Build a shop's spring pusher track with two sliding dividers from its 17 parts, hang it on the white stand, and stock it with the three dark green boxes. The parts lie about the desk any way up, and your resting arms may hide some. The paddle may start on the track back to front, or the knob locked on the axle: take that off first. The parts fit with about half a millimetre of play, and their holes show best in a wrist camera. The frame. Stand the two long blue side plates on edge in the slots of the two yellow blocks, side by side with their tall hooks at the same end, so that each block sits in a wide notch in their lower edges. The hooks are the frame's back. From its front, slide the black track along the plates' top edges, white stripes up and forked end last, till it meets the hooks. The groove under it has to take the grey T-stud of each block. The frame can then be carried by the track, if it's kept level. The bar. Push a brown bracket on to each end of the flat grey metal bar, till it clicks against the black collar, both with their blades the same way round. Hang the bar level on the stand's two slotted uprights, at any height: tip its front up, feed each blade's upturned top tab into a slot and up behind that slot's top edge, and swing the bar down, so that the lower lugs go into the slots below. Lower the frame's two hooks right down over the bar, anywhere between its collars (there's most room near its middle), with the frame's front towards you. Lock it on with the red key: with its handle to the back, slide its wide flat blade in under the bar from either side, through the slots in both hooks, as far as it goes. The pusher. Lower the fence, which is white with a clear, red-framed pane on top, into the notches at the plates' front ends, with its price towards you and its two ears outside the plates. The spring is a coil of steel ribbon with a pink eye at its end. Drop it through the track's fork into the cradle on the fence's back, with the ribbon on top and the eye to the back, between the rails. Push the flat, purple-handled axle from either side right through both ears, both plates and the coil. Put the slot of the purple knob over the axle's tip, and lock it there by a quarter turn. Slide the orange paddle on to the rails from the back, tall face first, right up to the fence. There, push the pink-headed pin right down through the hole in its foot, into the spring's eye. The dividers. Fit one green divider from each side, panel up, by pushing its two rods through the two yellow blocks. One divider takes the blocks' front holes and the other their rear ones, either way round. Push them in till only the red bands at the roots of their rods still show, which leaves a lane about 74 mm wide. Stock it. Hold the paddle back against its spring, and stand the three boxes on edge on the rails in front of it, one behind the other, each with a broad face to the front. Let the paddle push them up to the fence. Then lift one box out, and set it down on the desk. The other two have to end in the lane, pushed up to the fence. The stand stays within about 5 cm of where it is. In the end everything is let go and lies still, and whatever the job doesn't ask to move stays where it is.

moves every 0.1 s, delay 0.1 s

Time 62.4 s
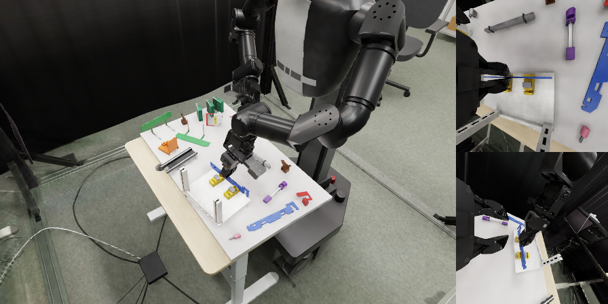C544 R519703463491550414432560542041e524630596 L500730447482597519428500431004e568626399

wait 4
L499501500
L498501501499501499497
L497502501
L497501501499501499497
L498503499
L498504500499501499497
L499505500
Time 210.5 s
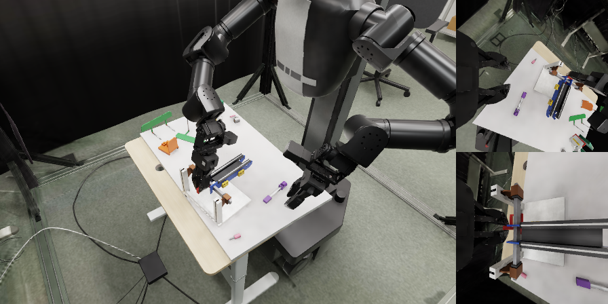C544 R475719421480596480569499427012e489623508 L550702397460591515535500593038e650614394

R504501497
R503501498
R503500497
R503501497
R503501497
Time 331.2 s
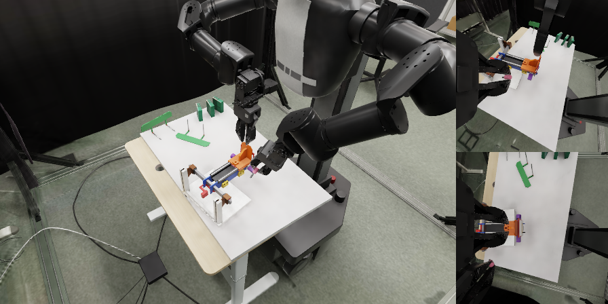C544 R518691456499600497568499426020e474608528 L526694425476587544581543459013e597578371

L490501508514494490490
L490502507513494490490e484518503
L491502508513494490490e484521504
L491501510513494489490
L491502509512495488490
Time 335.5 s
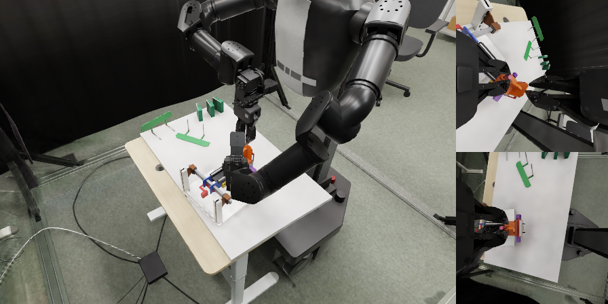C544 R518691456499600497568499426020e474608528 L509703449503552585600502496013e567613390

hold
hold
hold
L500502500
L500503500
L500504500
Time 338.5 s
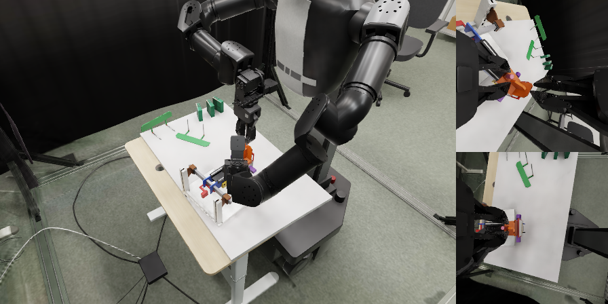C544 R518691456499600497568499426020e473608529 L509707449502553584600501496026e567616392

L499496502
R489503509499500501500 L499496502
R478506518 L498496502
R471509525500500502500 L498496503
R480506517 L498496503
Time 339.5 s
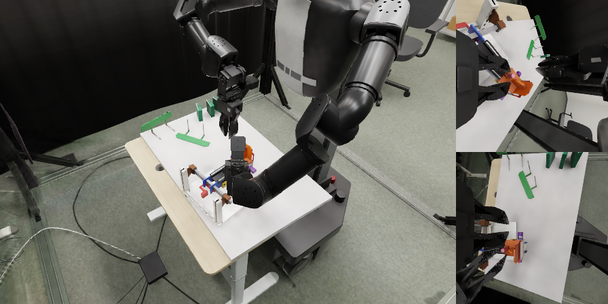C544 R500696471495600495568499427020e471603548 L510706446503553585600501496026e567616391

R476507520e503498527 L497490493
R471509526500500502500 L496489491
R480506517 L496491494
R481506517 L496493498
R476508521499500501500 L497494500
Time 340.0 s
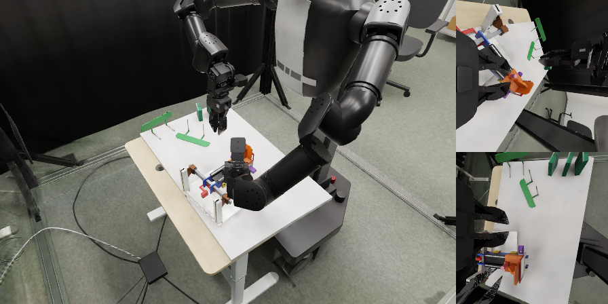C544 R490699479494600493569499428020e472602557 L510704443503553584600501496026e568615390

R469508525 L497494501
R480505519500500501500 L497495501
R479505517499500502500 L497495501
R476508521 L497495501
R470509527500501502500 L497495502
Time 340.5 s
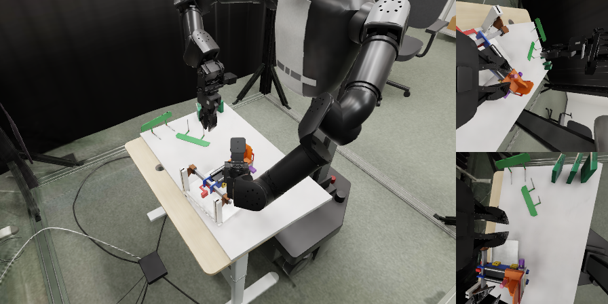C544 R478702489492599490570499428020e474598567 L510704443503554584600501496026e568615390

R479505518 L498495502
R480505518 L499497502
R476507521499499501500 L498497501
R469508527e508499518 L498497501
R481506519e506502512 L498497501
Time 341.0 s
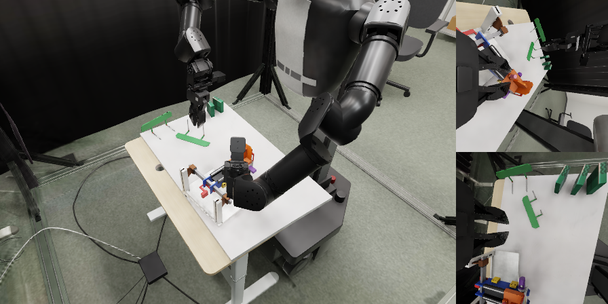C544 R467705498490599489570499429020e476596573 L509703443503553585600501496026e568615390

R480506517499501501500 L499497502
R477507521498500502500 L499497502
R471508528 L499497501
R482506519 L498497501
R480506519500500501500 L498497501
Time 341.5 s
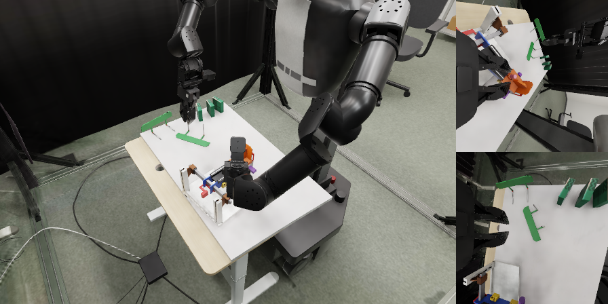C544 R455709508488598487570499429020e479595579 L509703443503553585600501496026e568615390

R476507522 L499498501
R471508528500501502500 L499498501
R480505519 L498497501
R481506519 L498497501
R477508522499500501500 L499498501
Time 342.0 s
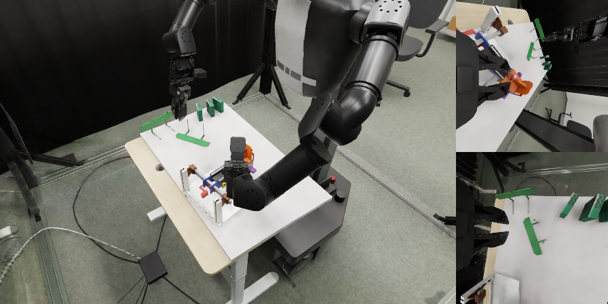C544 R444712517486598485571499429020e480595581 L509703443503553585600501496026e568615390

R472508527 L499498501
R481506520 L498497501
R481506520500500501500 L498497501
R477508522 L499498501
R474508526500501502500 L499497501
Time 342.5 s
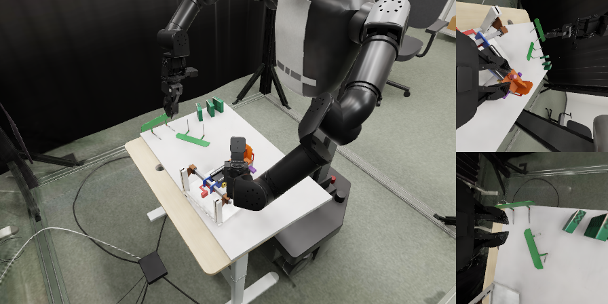C544 R432715527485597483572499430020e481595581 L509703443503553585600501496026e568615390

R482506519 L498497501
R486506516500500501500 L498498501
R485506516 L499498501
R487506515 L499497501
R490505512 L499497501
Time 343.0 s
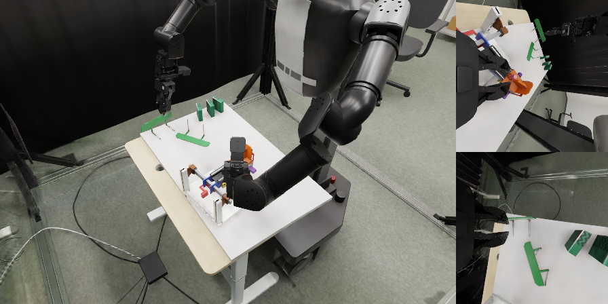C544 R423717535482597482572500430020e481596581 L509703443503553585600501496026e568615390

R492504509500500500500e502505501 L499498501
R494503508e502505502 L499498501
R495502507 L499497501
R495502506500500501500 L499497501
R495502506 L499498501
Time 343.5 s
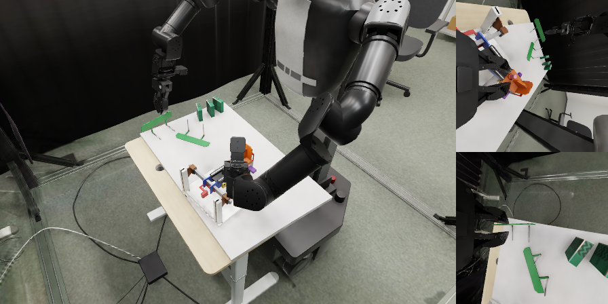C544 R419718538482597482572500430020e481597580 L509703443503553585600501496026e568615390

R495503507 L499498501
R496502507 L499498501
R499502503 L499497501
R500501502 L499497501
R501501502 L499498501
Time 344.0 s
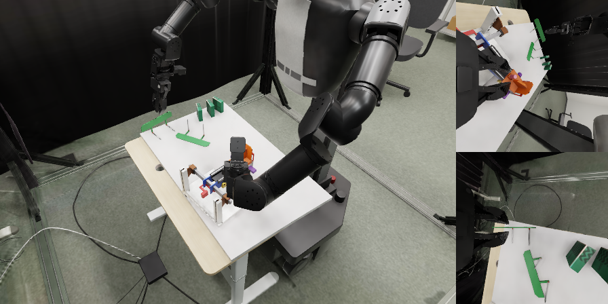C544 R418719539481597482572501430020e480598580 L509703443503553585600501496027e568615390

R501501502 L499498501
R501501502 L499497501
R500501502 L499497502
R500501502 L499498502
R501501502 L499498501
R501501502 L499497501
L499497502
L499497502
L499498501
L499498501
L499498501
L499498501
L499498501
R498510499 L499498501
R496520498 L499498501
R499523497 L499498501
R499519498
R498517498
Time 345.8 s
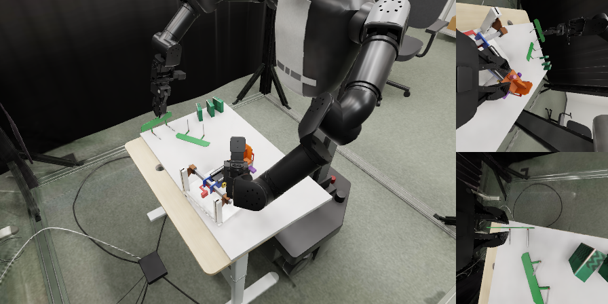C544 R417726538481597482572501430020e479602576 L509703443502553585600502496027e568614390

R497516497
R499510498500500500480
R500503500500500500480
R500500500500500500487
hold
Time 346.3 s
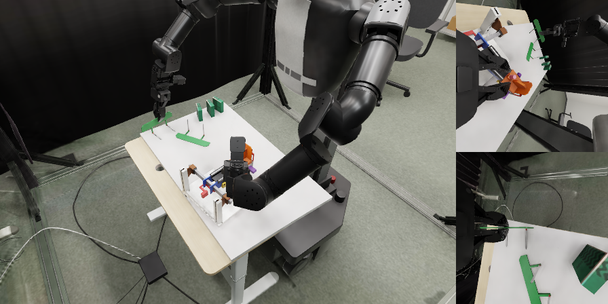C544 R416731537481597482572501430003e479604573 L509703443503553585600502496027e568614390

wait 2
R499494500
R499488500
R498478500
R498472498
R497481496
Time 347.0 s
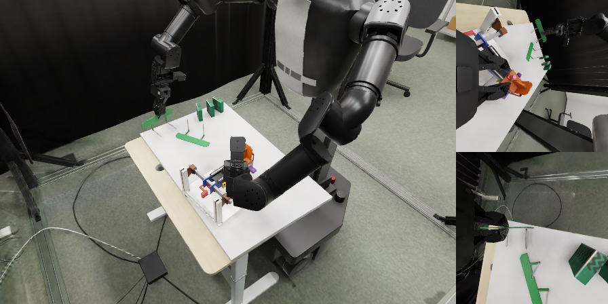C544 R417725539482597482572501430003e479602575 L509703443503553585600502496027e568614390

R498493495
R500499497
hold
hold
R510497488 L500500498499496496500
R520495477499501500498 L500499496497492493500
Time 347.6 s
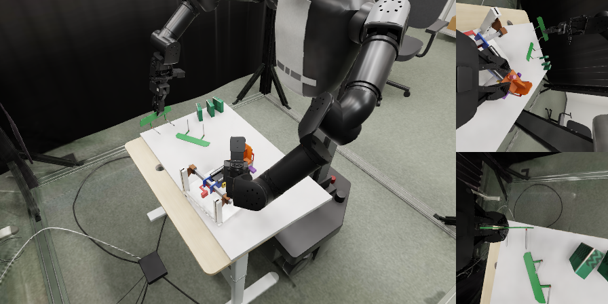C544 R417722537481597483571502430003e479600577 L509703443502553585600500498027e568613389

R525493470 L501498494496492492500
R517496482 L502498496498495495500
R517497482 L501499496498495495500
R521495478 L501501494497492493500
R526494471 L500499494496492493500
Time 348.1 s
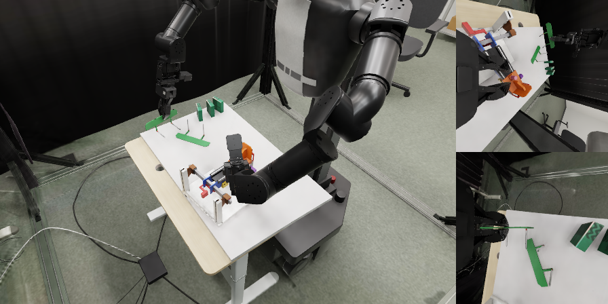C544 R428720525481596482571501429003e480599579 L508702441497557582599488512027e570606385

R517496481 L502499496498495495500
R517497483499500500498 L501499496498495495500
R521496478 L501501494497492492500
R526494471 L501499494496492492500
R516496479 L502500495497495495500
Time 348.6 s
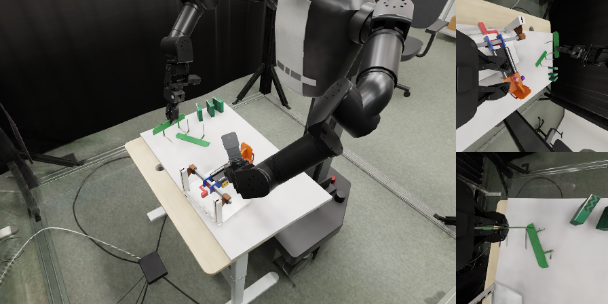C544 R437718516480596482570501429003e480599579 L508701439495561579595478523027e571600382

R516496479499500500498 L501499495498495495500
R520495477 L501501494497493492500
R527494469498500500498 L501499494497492491500
R518496479e501508498 L501499496498495495500e504496497
R518497481e501509497 L501500495498495495500e504497497
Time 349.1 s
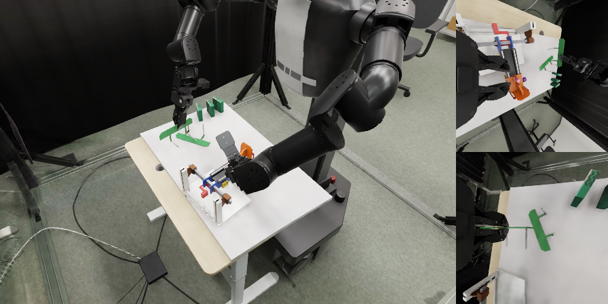C544 R447715504480596480570500429003e480601577 L509700436494565575588468535027e572595381

R521496477 L500500495498493492500
R528495469 L499499495497493491500
R518496479 L498499496497496495500
R517496480499500500498 L500499497498496495500
R520495477 L501500495498494492500
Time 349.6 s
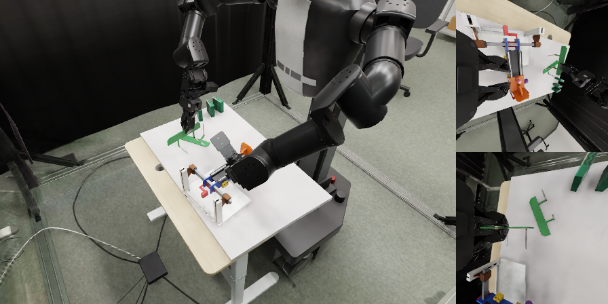C544 R456713495479596481569501428003e479604574 L509700434494569573579459545027e571592380

R528495470498500499498 L500499494497493491500
R518497480 L499500496498496494500
R507498492 L500499495497494492500
R500499498 L501499492496491486500
L499497491496491485500
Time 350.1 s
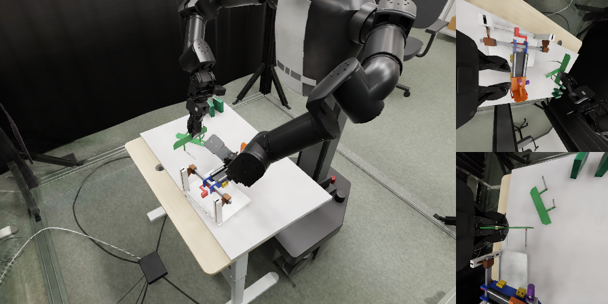C544 R464712487480596480569499428003e479607571 L509699432497572570566449555027e569589381

L498498490496491485500e487499508
L498498490496491485500e486501510
L497498492498490485500
R510497488 L498499493498492487500
R521495478 L499500493497494489500
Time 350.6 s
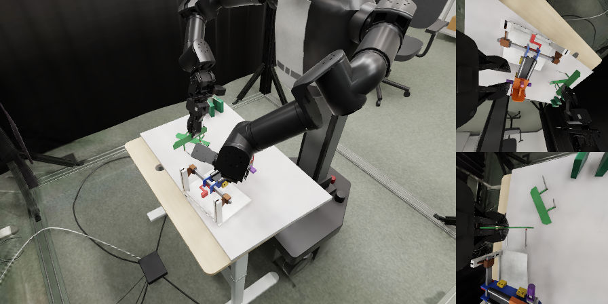C544 R464712486479596480568500427003e479608570 L509697428507575566537437568027e561588387

R528495471 L500500494497495490500
R518497482 L500502495498496493500
R518497482499500500498e502512491 L500503496499498497500
R519496479e503515488 L502503498
R525496475 L502502499
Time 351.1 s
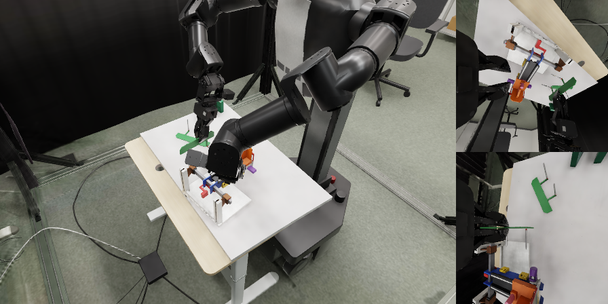C544 R475709474479596480569500427003e478613564 L508697427511575565527435571027e556589390

R518496481 L502502499
R515498485 L502502498
R512499488 L502502498
R510499491 L502501499
R508500493 L501501499
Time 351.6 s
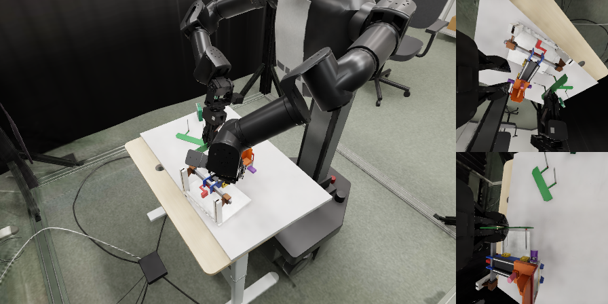C544 R482708467479595479569499427003e479617557 L509697427511575565527435571027e556589390

R507500494 L501501499
R507500494 L501501499
R506500495500501500498 L501501499
R506501495 L501501499
R506501496
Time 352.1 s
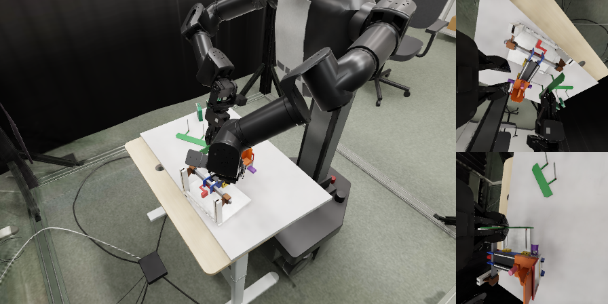C544 R484708464479595479568499427003e479619555 L509697427511575565527435571027e556589390

R503500498 L501501499
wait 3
R501500501
R502500500
R502499500
R503499499
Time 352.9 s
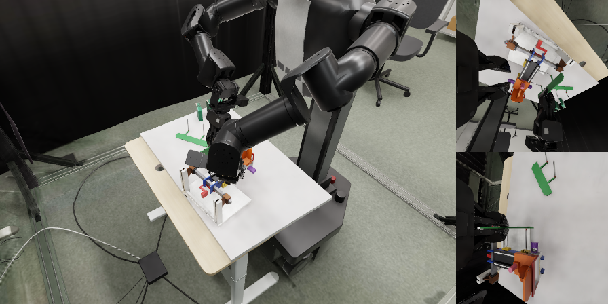C544 R485708463479595479568499427003e479619554 L509697426511575565527435571027e556589390

R503499499
R504499498
R504500498
R504500497
R503500498
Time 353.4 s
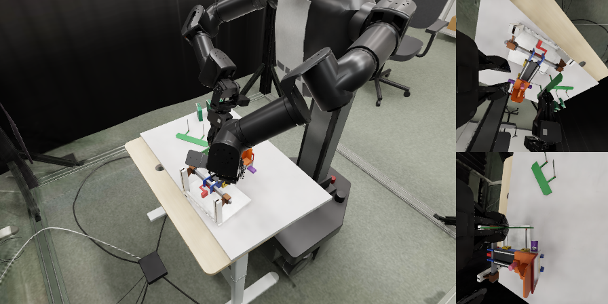C544 R486707462479595479568499427003e479620553 L509697426511575565527435571027e556589390

R503500498
R503501498
R503501498
R503501498
R502501498
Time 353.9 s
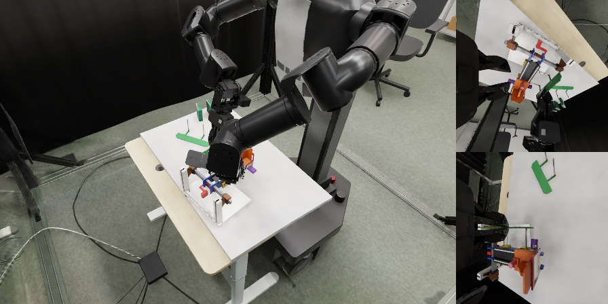C544 R487707461479595479568499427003e479620552 L509697426511575565527435571027e556589390

R503500498
R503500498
R503500497
R503500497
R502500498
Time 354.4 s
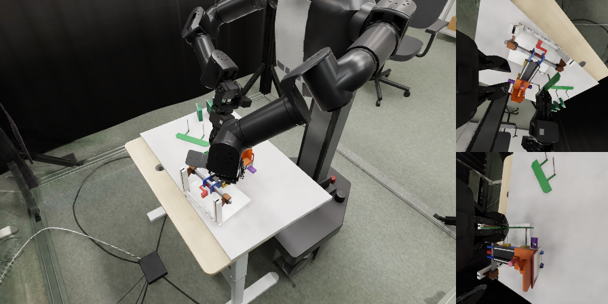C544 R488707461479595479568499427003e479621551 L509697426511575565527435571027e556589390

hold
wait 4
R502500498
R504500496
R505500495
R505500495
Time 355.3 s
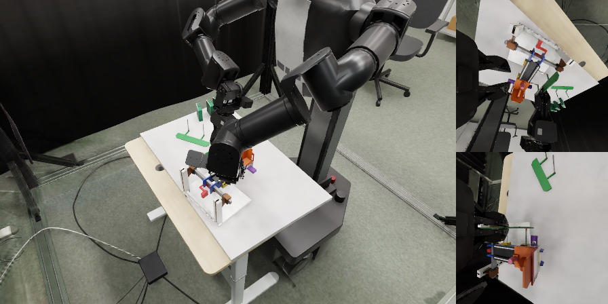C544 R489707459479595479568499427003e480621550 L509697426511575565527435571027e556589390

R505500495
R505500495
R505500495
R505500495
R503500497
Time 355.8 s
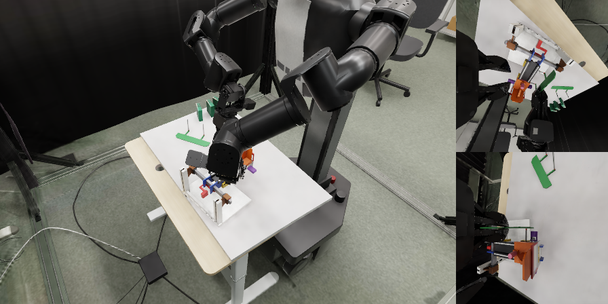C544 R492707457479595479568499427003e480622548 L509697426511575565527435571027e556589390

hold
hold
hold
R502500498
R504500496
R505500494
